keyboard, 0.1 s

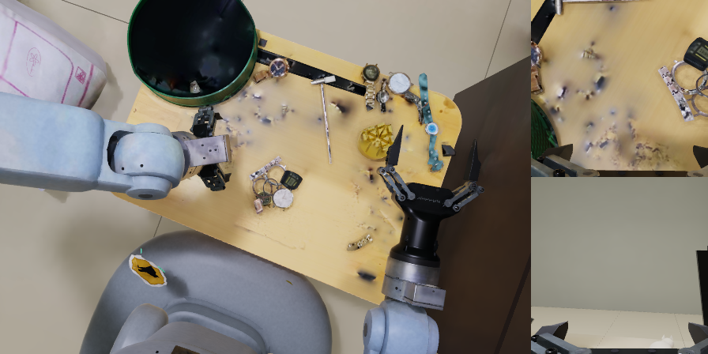R 252 704 96, 19 -3 98, 98 -1 -19, 103. L -70 950 101, 28 94 17, 15 14 -98, 103. Camera 1056, 1 100 4, 100 -1 0

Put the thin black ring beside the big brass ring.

L> d5 f3 s7 k1 e3 j3
